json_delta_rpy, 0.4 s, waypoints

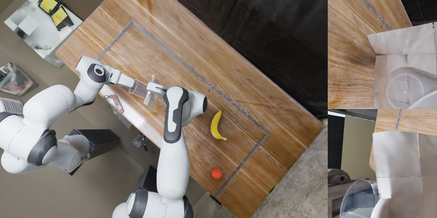R 500 108 272, -32 81 -49, 16 -46 -87, 9. L 462 194 215, 30 -82 -50, 16 -47 87, 4. Camera 399 -53 1456, 6 5 -100, 65 -76 0

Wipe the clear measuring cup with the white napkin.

{"right": {"position": {"x": -9.2, "y": -0.1, "z": 11.6}, "rotation": {"roll": 0.7, "pitch": -0.8, "yaw": -0.8}, "grip": 0.00}, "left": {"position": {"x": -0.2, "y": -2.9, "z": 0.0}, "rotation": {"roll": 0.1, "pitch": 0.3, "yaw": 0.2}, "grip": 0.00}}
